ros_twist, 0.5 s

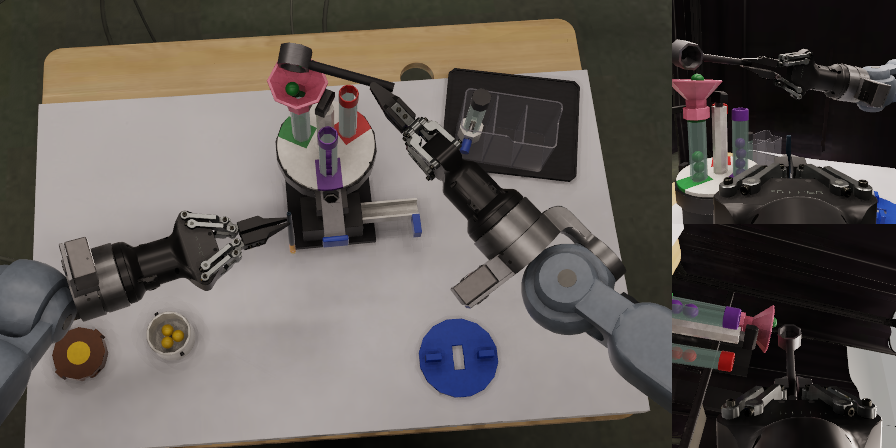R 612 -32 287, 77 62 14, -23 6 97, 10. L 505 84 179, 28 -95 -10, -96 -29 1, 5. Camera 175 44 1147, 32 -2 -95, -7 -100 0

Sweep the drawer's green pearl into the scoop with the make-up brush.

right_twist: {linear: {x: -0.002, y: 0.000, z: -0.005}, angular: {x: -0.04, y: -0.14, z: 0.00}}
right_gripper: {position: 0.000}
left_twist: {linear: {x: 0.000, y: 0.000, z: 0.000}, angular: {x: 0.00, y: 0.00, z: 0.00}}
left_gripper: {position: 0.000}
